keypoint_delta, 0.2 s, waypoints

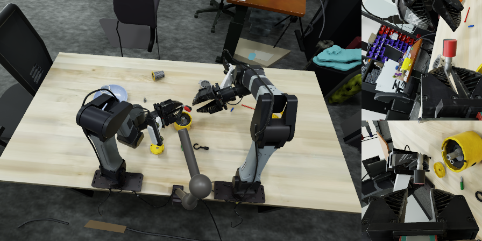R 84 673 461, -88 46 -9, 47 88 -9, 40. L 16 709 474, 89 1 45, 19 89 -40, 11. Camera 846, 2 87 50, 100 -2 0

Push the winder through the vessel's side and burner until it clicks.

R487508493503508497500499496 L500500500499495502501506497
